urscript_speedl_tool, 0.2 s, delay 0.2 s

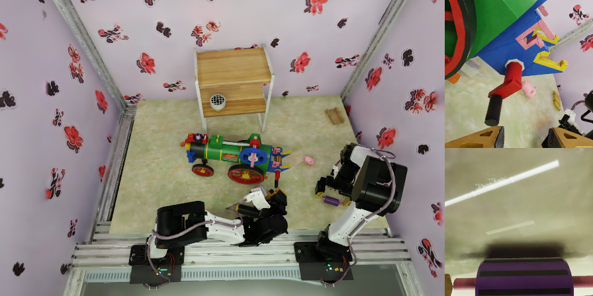R 425 938 327, -13 92 -37, 94 0 -34, 92. L 176 827 321, 37 20 91, 64 -76 -10, 30. Camera 961, -2 85 53, 100 2 0

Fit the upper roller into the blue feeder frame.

speedl(in_tool([0.000, 0.000, 0.000, 0.00, 0.00, 0.00]), a=5) # right
rq_move(133) # right
speedl(in_tool([0.000, 0.000, 0.000, 0.00, 0.00, 0.00]), a=5) # left
rq_move(172) # left
